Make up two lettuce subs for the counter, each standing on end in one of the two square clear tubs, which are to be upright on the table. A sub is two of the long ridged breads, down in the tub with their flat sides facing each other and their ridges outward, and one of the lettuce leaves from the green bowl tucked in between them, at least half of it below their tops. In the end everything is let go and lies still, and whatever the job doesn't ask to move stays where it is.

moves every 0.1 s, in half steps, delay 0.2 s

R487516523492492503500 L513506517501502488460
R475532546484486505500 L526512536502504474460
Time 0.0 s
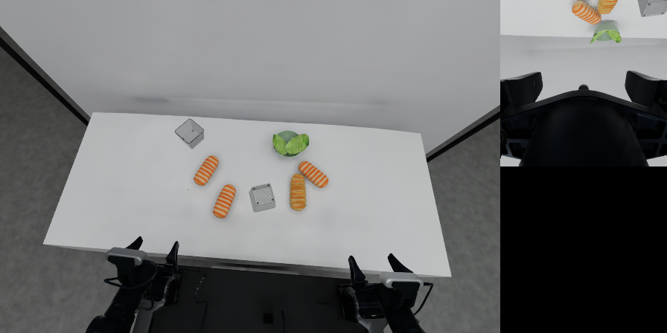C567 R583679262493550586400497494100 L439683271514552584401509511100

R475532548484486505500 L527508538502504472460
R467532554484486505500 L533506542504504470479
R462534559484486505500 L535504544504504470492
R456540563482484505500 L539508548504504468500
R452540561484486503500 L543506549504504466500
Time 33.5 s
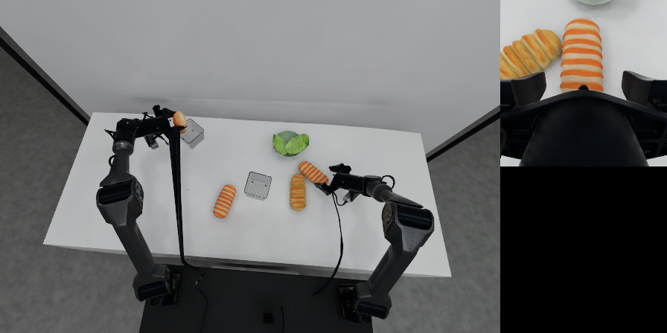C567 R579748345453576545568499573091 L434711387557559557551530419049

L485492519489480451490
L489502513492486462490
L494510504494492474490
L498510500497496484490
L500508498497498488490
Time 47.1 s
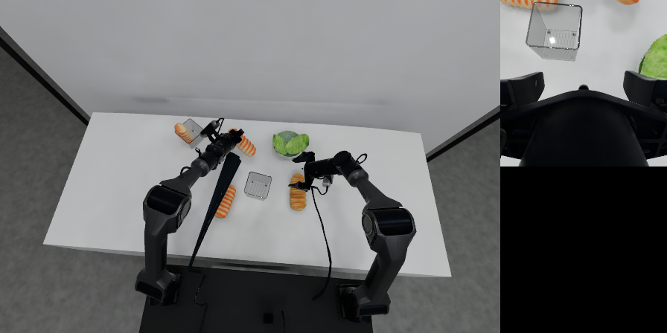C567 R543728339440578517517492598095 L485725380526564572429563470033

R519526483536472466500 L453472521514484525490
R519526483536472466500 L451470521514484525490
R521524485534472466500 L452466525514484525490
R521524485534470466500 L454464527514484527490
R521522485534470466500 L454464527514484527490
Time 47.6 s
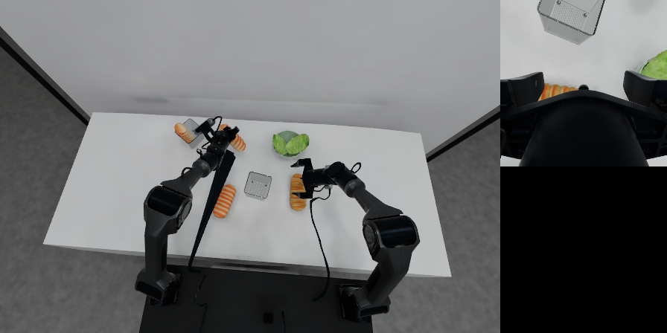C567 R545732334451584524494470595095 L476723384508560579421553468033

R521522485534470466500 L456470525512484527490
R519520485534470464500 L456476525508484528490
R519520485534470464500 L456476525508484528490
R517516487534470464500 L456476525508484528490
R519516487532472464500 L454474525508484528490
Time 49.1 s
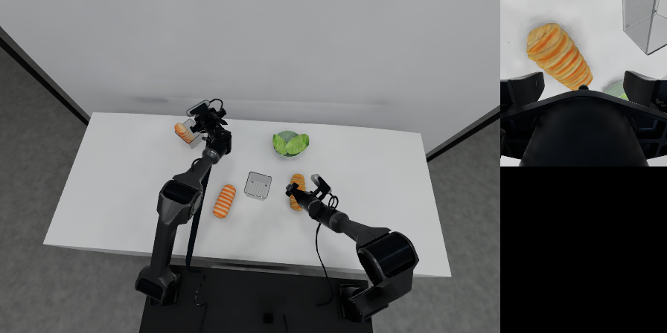C567 R549739323486584553420459544095 L452709398453538580417511446033

R520506493523476452500 L449480519500478526490
R520510493521474451500 L445484518500476526490
R524520494519476451500 L445496516498478524490
R522524497519478451500 L447506513497478522490
R520520501514484463500 L458508509499484516490
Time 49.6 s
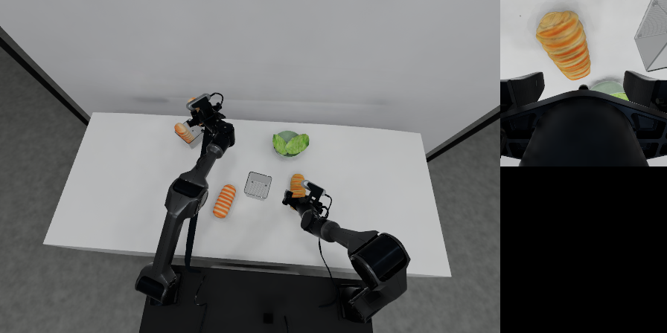C567 R550739321497578563405478522095 L445706403438529573423497436033

R518522505510490473500 L472510504501490510490
R517524509507494482500 L482508501502494504490
R515526511507494486500 L486504501
R511522511507494488500 L490502501
R509518511507496490500 L490502501504498500490
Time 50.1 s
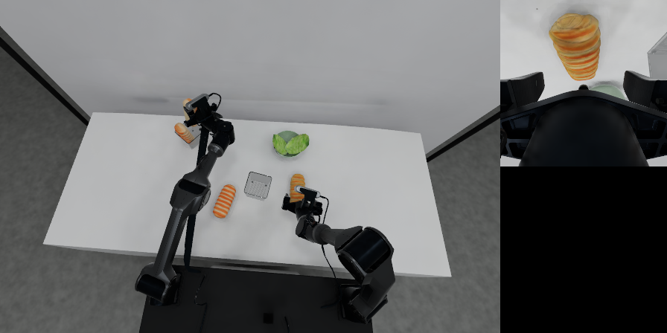C567 R552743321505574567401494513095 L440710404430526567429488431033

R509516513507496490500 L490504501
R507516514507496491500 L490508501
R507514516507496491500 L490508503
R507508514506498494500 L490504503
R507502512506498494500 L490502503
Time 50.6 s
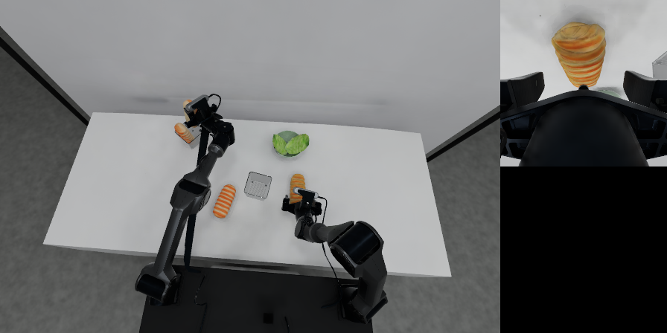C567 R552748321506573568401498510095 L440712404430526567429490430033

R507500510506498496500 L490496503
R509500509506498496500 L490494503
R509500507506500494500 L490496503
R510500507506500494500 L490496503
R508500505504500496500 L490496503
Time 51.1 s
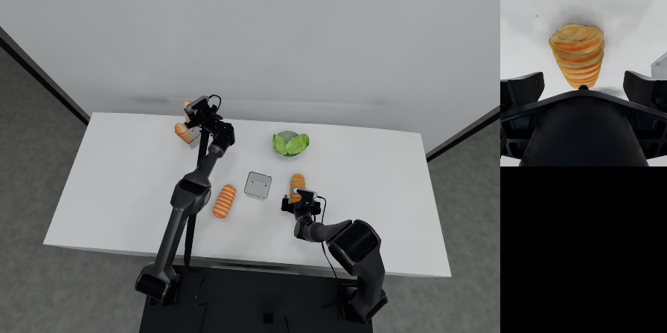C567 R552748322506572569400498510095 L440712404430526567429490430033

R506500504 L494498502
R504500502 L496498502
hold
hold
hold
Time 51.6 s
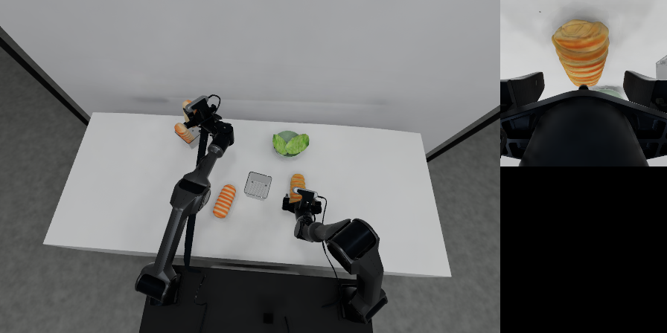C567 R553748323507571570401500510095 L439712404430524567430490430033

hold
L500518500500498498490
L500538498
L498560498
L498572498
L498576498
L498576498
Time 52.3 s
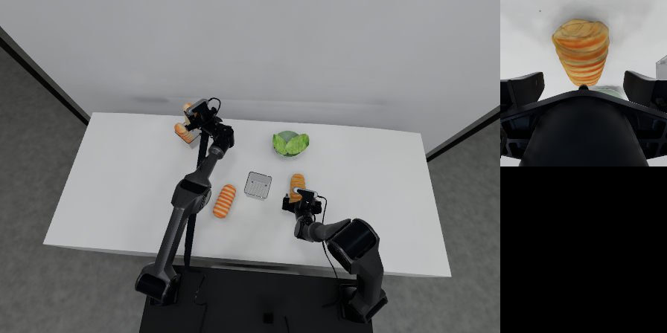C567 R553748323507571570400500510095 L439718404429525566430490429033

L498566498
L502554500
L504538500
L504526502
L504516502500502498518
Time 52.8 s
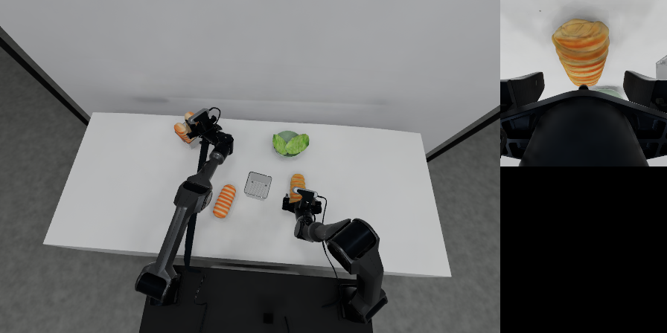C567 R553748323507571570400500510095 L437732403429525565431489429033

L504510502500502498518
L502506502500502498511
L502504500
L521482483
L540458463
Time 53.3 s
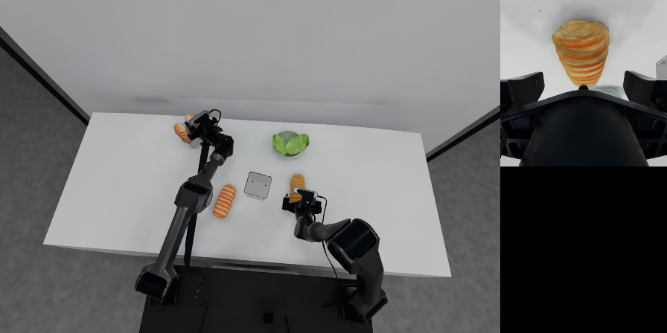C567 R553748323507571570400500510095 L438734403429525566430490429050

L553446446500504498500
L562440436500508498500
L549452445500508498500
L538472437496514498500
L531484428492520499500
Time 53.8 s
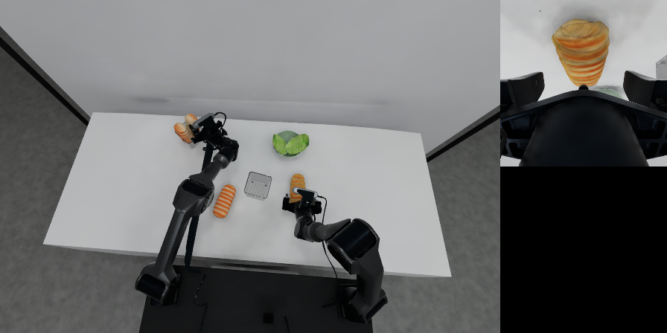C567 R553748323507571570400500510095 L445728395432528568427488432050

L526492438494520496500
L532496438494526494540
L536500432492530495540
L532502432492530495525
L534504430490532495506
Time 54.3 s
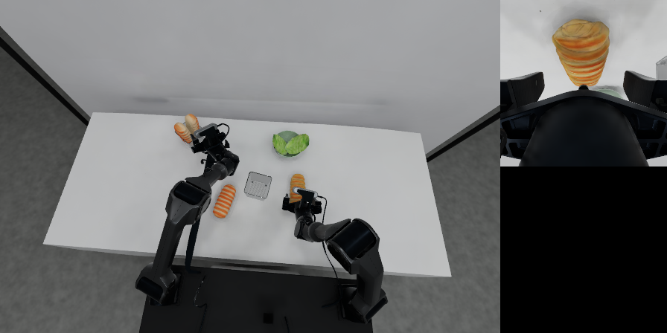C567 R553748323507571570400500510095 L450726382442533574419485443074

L533506424490534493500
L530504430490530495500
L529506428490530493500
L529506424490532495500
L525508428492530495500
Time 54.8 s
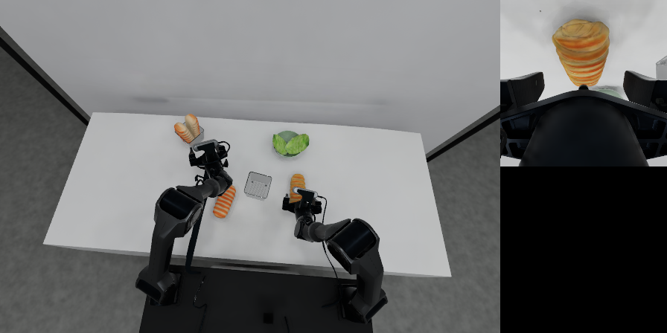C567 R553748323507571570400500510095 L454728367460542582408483464089

L527510426490530495500
L527510422490532493500
L526508430490530493500
L525510428490530493500
L527512422488532495500
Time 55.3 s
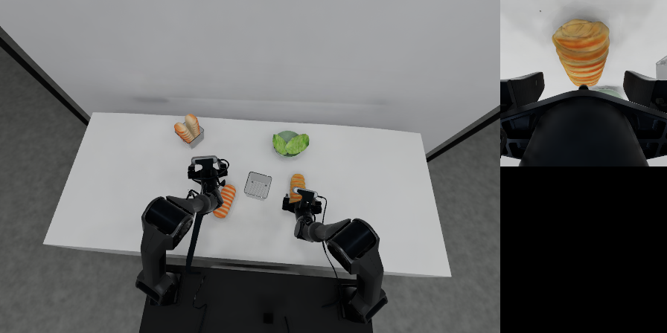C567 R553748323507571570400500510095 L459730352480550584402485486089

L523510428490530495500
L525512426488530495500
L527514422488532493500
L523512428490528495500
L523516426488530495500
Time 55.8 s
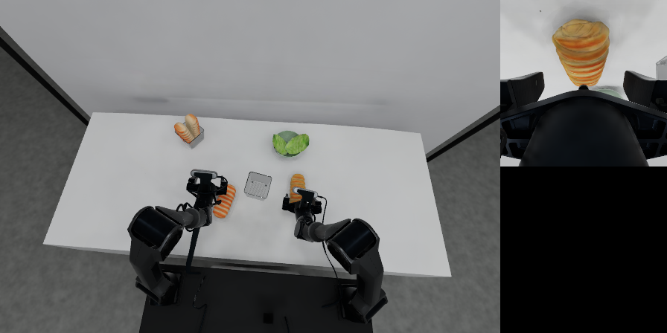C567 R553748323507571570400500510095 L463733337500558581401488509089

L525518424488532495500
L522516430488530495500
L522522432488528495500
L520522439488526495500
L516522445490524495500
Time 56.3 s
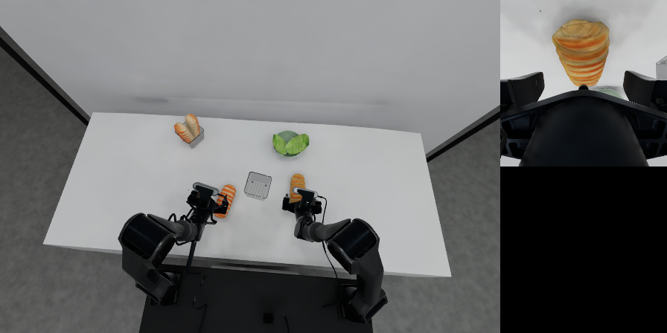C567 R553748323507571570400500510095 L468737321520566573405493532089

L513514459494518494500
L511518477498510496500
L509524489498506496500
L506526496
L506520498500504498500
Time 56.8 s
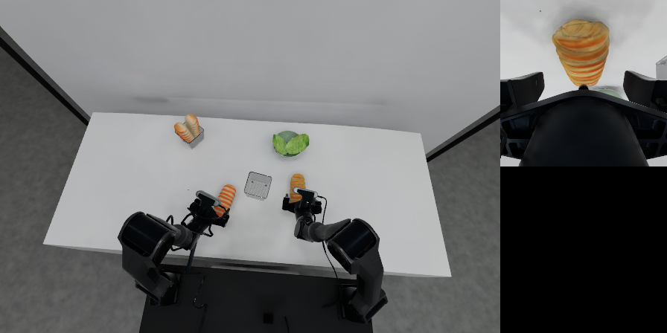C567 R553748323507571570400500510095 L471741312532570564411498546089

L504516500
L504514500
L504514502502502498500
L504514502
L504508504
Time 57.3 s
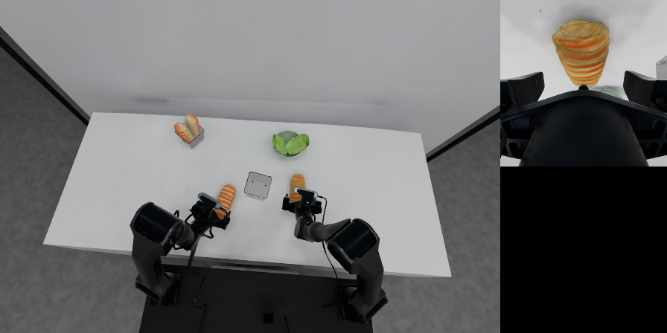C567 R553748323507571570400500510095 L472746311533571562412499548089

L502502506
L503498508
L503496508
L503496508
L501496508
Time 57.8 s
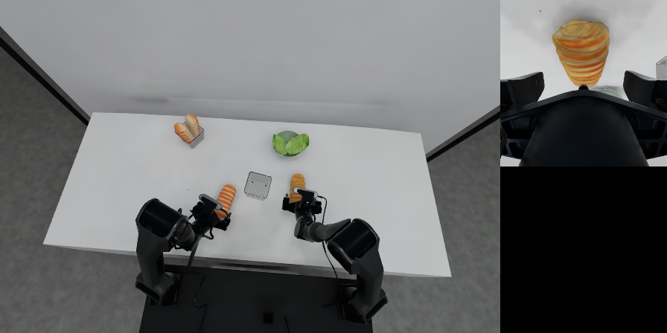C567 R553748323507571570400500510095 L473748310534572561413500549089

L501496508
L500496506
hold
hold
hold
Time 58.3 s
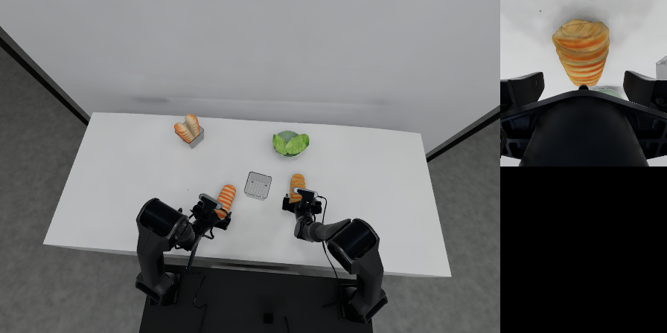C567 R553748323507571570400500510095 L473748311535571562413500549089

R498510506 L500512506
R497522514 L503524512
R497532520502500500500 L507536516
R496536526 L507540518
R496530528506500502500 L507538516
R496526528506502504500 L507534514
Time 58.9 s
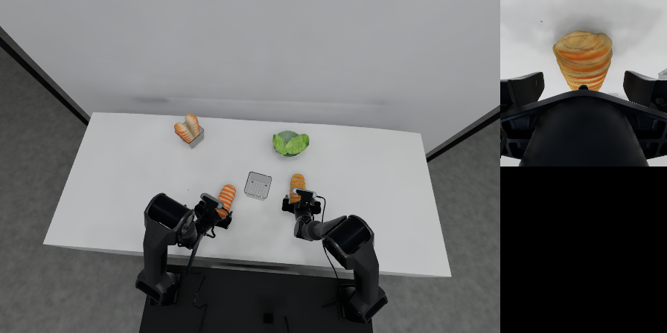C567 R553753323507573568400502509095 L474752313534571562413500549089

R498516524506502504500 L507524510
R497510522506502504500 L505518508
R497502518506502504460 L502510504500500498460
R495498516506502502460 L502506502500502498460
R495494514506502502470 L502502500500502498464
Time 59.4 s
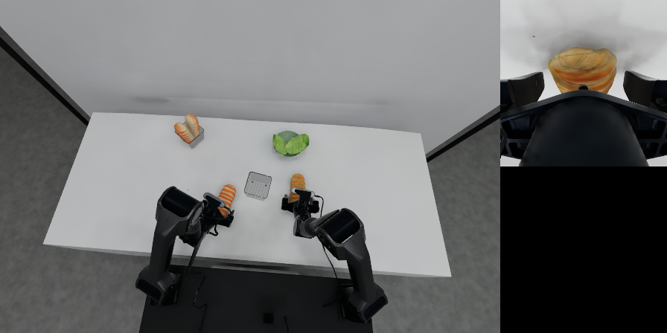C567 R553759326507572569400502508089 L475758315534571562413500549082

R495492512506502502488 L502502498500502500483
R497494510504502504490 L502502498498502500487
R497492510504502504491 L502500498498502500487
R497464510504502502491 L502472498500502500488
R499436508 L500444496
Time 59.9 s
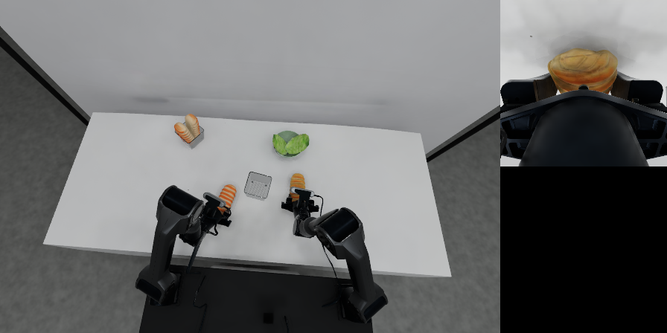C567 R553759327507572569400501509061 L475758316535570562412501548052

R492414505499504512490 L502420502492492497490
R490408497492510525490 L504414504483482491490
R489430491484514535490 L506432506473472488490
R487448489481514539490 L512448507469468484490
R483464489479516543490 L519458513469466482490
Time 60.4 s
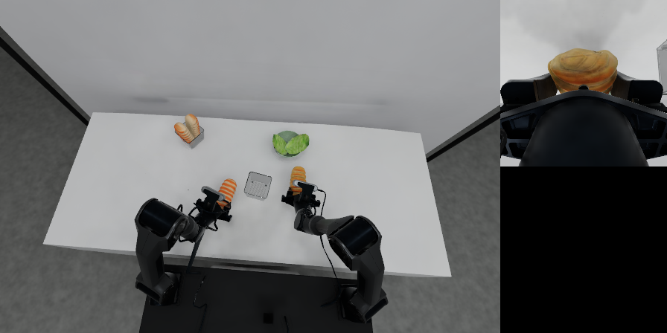C567 R551745329503571570401492513061 L476746318534571562410505544052

R478464493479518545490 L521462513469466482490
R474464496479518547490 L521464513469466480490
R474464496481518545490 L523466511469466480490
R472466496479520545490 L523466511467468480490
R472466496479518543490 L525466510467468480490
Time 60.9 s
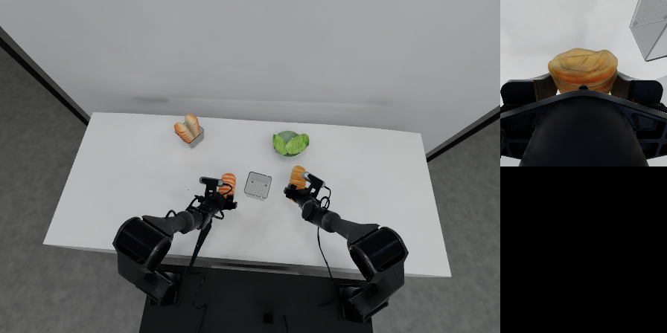C567 R548737328489579560411465529061 L479737322529580553404524516052

R470464498479518543490 L523464511467470478490
R470462498477520544490 L523464509467472478490
R468460498477522544490 L523464509464474476490
R468460496475522544490 L523462509464474474490
R468460496475520540490 L523462509464476476490
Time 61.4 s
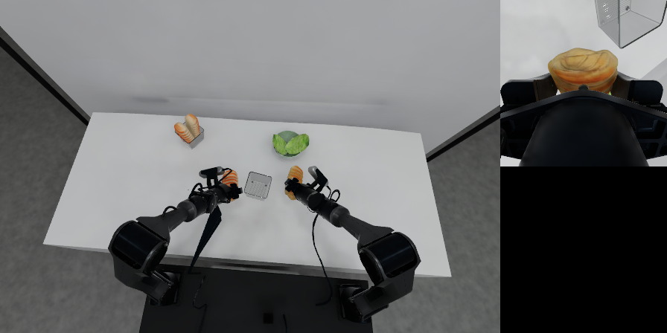C567 R544732329476582552427449546061 L484732325529586542407536490052

R468460496474518538490 L522466507464474476490
R468458496472518538490 L522468505462474476490
R468456496472518538490 L522470505460476477490
R468456496470520538490 L522470505460476475490
R468456494470520536490 L522470503460478475490
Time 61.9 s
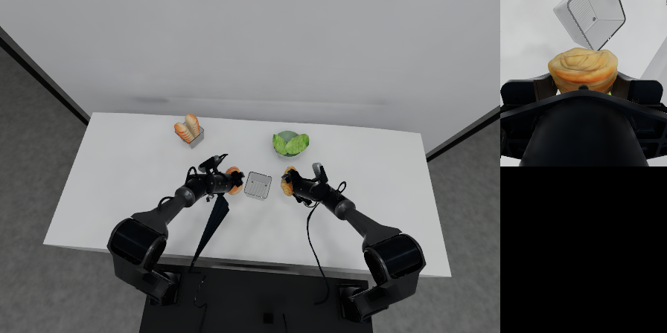C567 R538726329462582543452442566061 L488725328537589528418545464051

R468456494468520536490 L522470503460478475490
R468458494468520536490 L524468502460478475490
R468460496468520536490 L526468502460478475490
R466462496466522536490 L526468502458480475490
R466466494464520536490 L526468502458480475490
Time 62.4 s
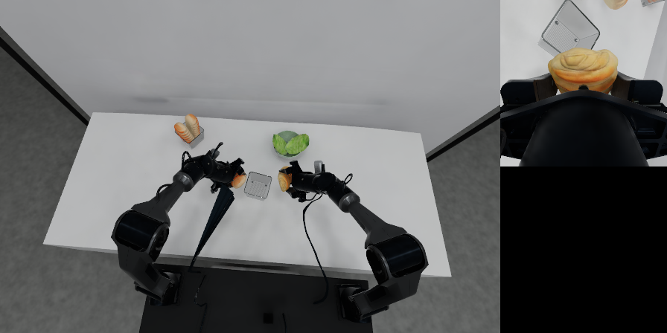C567 R533718331450579536476447582061 L492719331547587514434545440051

R466468494462520537490 L526468500458480475490
R466470494462520537490 L526470500458480475490
R464470494462520537490 L528470500460482473490
R464474494464520536490 L528474500460482473490
R462476496464520536490 L528474502460482473490
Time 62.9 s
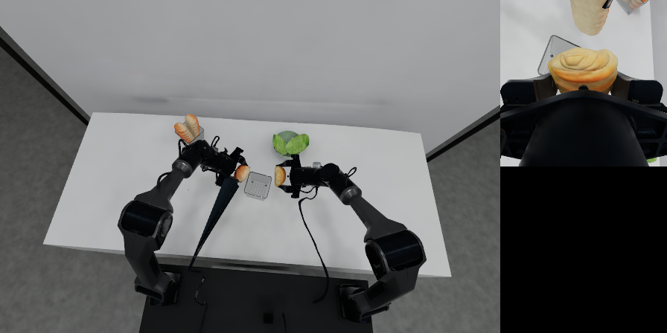C567 R527713332438573529501464593061 L496714334559581501453536420051

R462482496462518537490 L530480502458482473490
R462488498462518537490 L530484502458482473490
R470500496472512530490 L524496498469488478490
R480506495481508521490 L516504497479494483490
R486508493489502515490 L512508495489498489490
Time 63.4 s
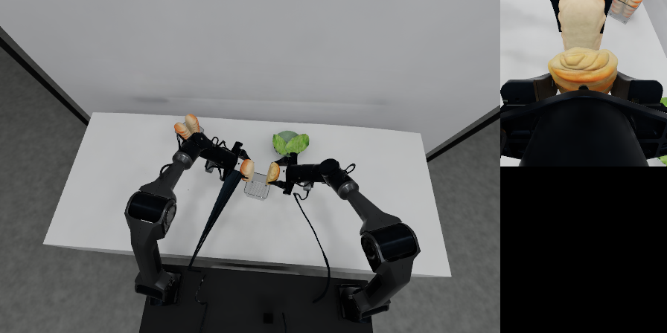C567 R520711333427564524523490597061 L501713337573568491472518406051

R489510491491500511490 L510506493491500491490
R491512489491498509490 L510506493493500492490
R491514487491498509490 L508508493493500492490
R491514487493498509490 L508510493493500492490
R491508487495498508490 L506506494496502494490
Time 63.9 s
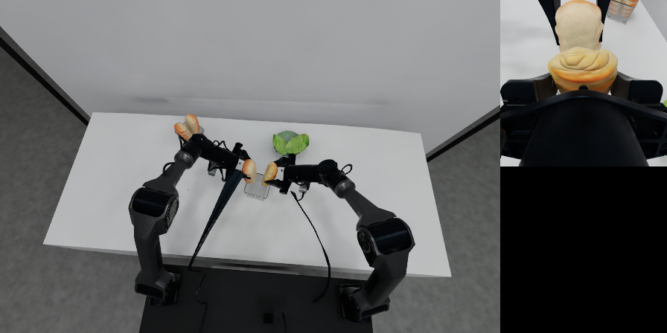C567 R519714334425561524527495596061 L502716337575565490476513404051

R493502486495498508490 L503502492496502494490
R493498488496496506490 L503498492
R493496488496496504490 L503496492
R495496488496496504490 L503496492
R495494488496496504490 L503496492
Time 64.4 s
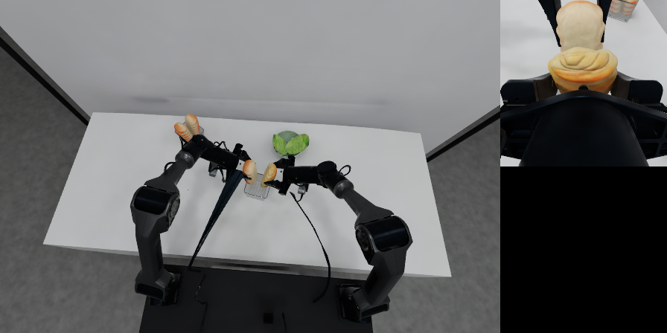C567 R518716334424560524528497596061 L503717337576564489476512404051

R495494490496496504490 L501496492
R495496492 L501498492
R498498496 L501498492
L500500496
hold
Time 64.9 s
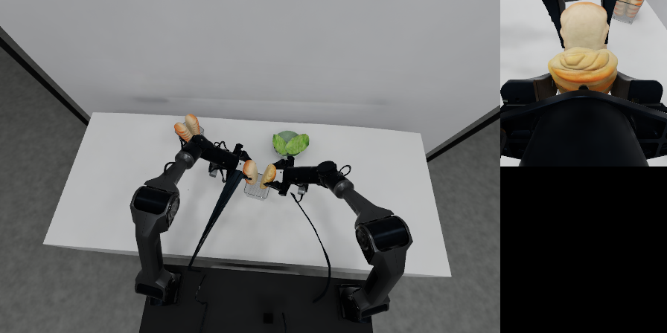C567 R518716333423560521526499597061 L503717337577562488476512404050

hold
hold
R498516500496500504490 L502518500494502502490
R494534502492498507490 L502538498488504503490
R494556502494498506490 L504560500490502503490
R494568502 L504572502
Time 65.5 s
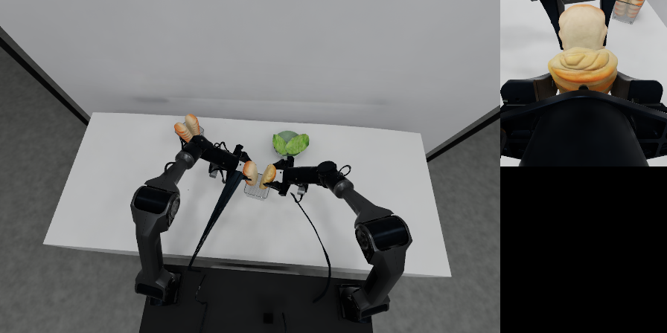C567 R518717332422559520526501597061 L503718336577562486475510404050

R494566504 L504572506
R494564502 L505570508
R496556502 L503562508
R496548502 L503556508
R498536502 L502542506
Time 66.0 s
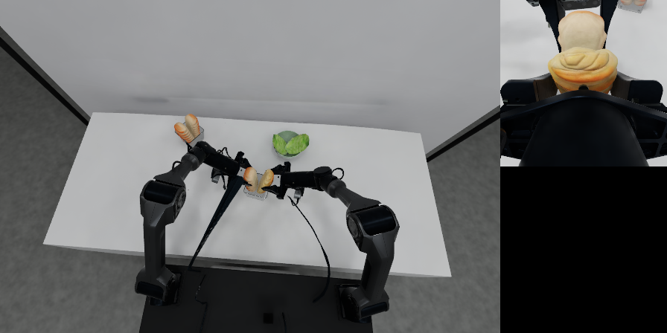C567 R516729333420557518525505597061 L504732335577561482474505404050

R498528502 L502532506
R498520500502500496520 L500522506502500502522
R498514500502500496520 L500514506502500502522
R498510500502500496513 L500510506502500502514
R498510500 L502504506
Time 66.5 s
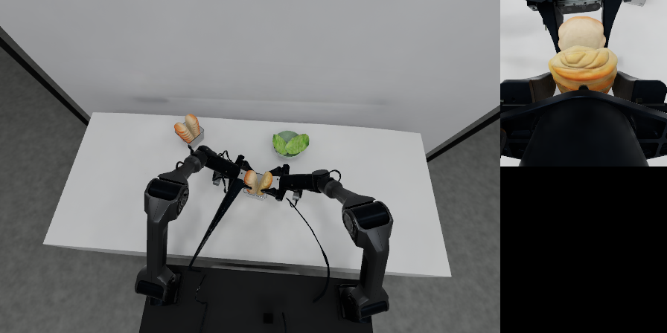C567 R516735333419556518525504597073 L504739335577561482474505404063

R520482495 L489482511
R539454489 L475460514
R565430488505498490500 L459434515504500504500
R581416489509496483500 L445412520506500504500
R584432493516492473500 L446418528518502507500
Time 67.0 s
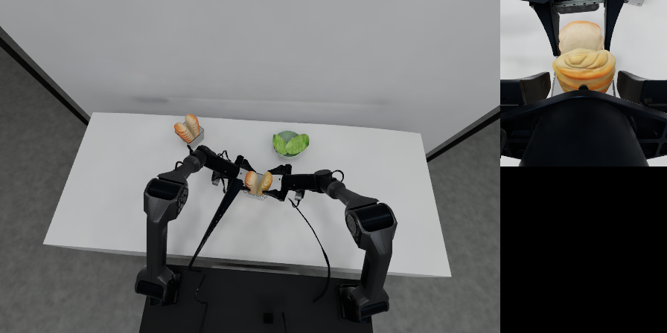C567 R519731332420557519526503597079 L502737335577561482474505404071

R580456497520490465500 L450432535529504508500
R570478503521490459460 L459452541537508510460
R567490510523492454460 L467464542539510512460
R561494520527494454460 L475474546541512511467
R556494528531494454478 L479478549543510511487
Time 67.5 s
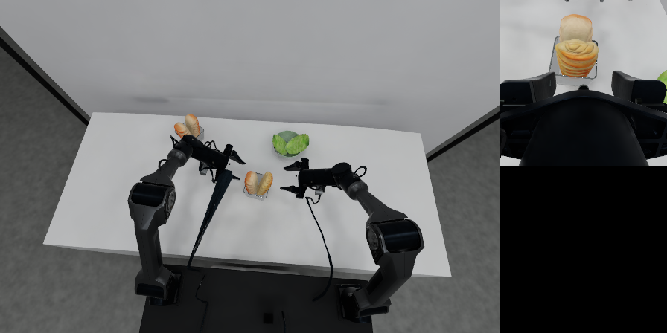C567 R534720332431569522518488598056 L492724341575565488472516405047

R548494535531494454490 L487484551545510511500
R543494537533494456500 L491486553545510511500
R537496540535492456500 L498488554547510511500
R535496542535492458500 L502490554547510511500
R533498542535492458500 L509492552547510511500
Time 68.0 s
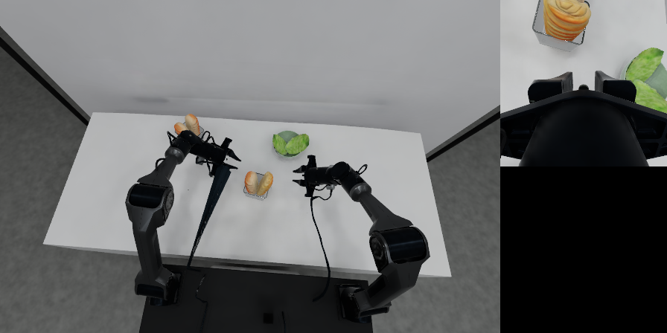C567 R545721335452582531507468595025 L489723348571571498463536414025

R533498542535490458500 L517492549547510511500
R531500542537488459500 L521494549547510511500
R529502542538486461500 L525496546545510511500
R527504544540484463500 L529498546545510511500
R527508546540482463500 L533502546543510509500
